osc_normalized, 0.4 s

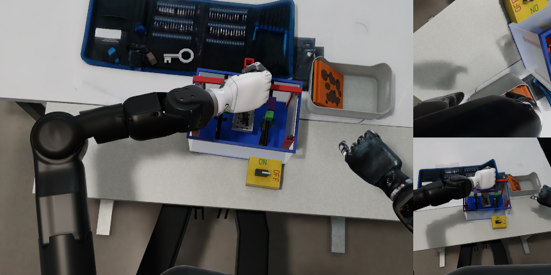R 447 -255 204, 25 8 -97, 43 88 18, 54, tips -34 79 169, -36 151 179, -33 94 115, -52 95 112, -70 99 108. L 557 2 242, 69 5 -72, 6 -100 -1, 16, tips 4 93 163, 5 135 175, 14 99 111, 32 102 111, 50 107 111. Camera 145 10 1279, 25 5 -97, 20 -98 0

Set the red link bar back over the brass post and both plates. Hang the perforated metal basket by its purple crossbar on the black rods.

[0.000, 0.000, 0.000, 0.002, -0.005, 0.000, -0.40, 0.000, 0.000, 0.000, 0.000, 0.000, 0.000, 0.000, 0.000, 0.000, 0.000, 0.000, 0.000, 0.000, 0.000, 0.000, 0.004, -0.032, -0.035, -0.012, -0.014, -0.017, 1.00, 0.000, 0.000, 0.000, 0.000, 0.000, 0.000, 0.000, 0.000, 0.000, 0.000, 0.000, 0.000, 0.000, 0.000, 0.000]
